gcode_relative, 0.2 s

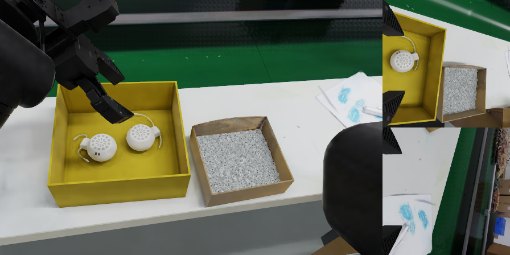R 379 -437 132, 76 33 -57, 40 -92 0, 108. L 458 179 190, 6 -53 -85, -99 -11 -1, 87. Camera 34 185 712, 54 -20 -82, -18 -98 12

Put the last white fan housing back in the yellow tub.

M2
